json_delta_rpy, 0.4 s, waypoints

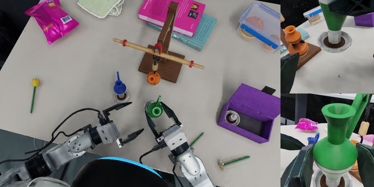R 255 -6 162, 67 73 14, 71 -69 14, 42. L 234 47 112, 67 -74 -5, -71 -61 -35, 79. Camera 88 -9 693, 36 9 -93, 25 -97 0

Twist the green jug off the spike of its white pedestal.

{"right": {"position": {"x": -0.7, "y": 0.8, "z": 1.1}, "rotation": {"roll": 0.4, "pitch": -0.1, "yaw": 0.0}, "grip": 0.33}, "left": {"position": {"x": 45.3, "y": -46.5, "z": -7.4}, "rotation": {"roll": -0.5, "pitch": 0.0, "yaw": -0.5}, "grip": 0.97}}
